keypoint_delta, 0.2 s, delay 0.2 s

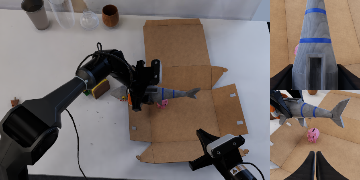R 201 678 192, -39 43 82, 90 0 44, 1. L 63 719 339, 54 84 -2, -9 4 -100, 54. Camera 857, 2 90 44, 100 -2 0

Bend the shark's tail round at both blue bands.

R500504498504502501496502497 L518505511488507514521488470
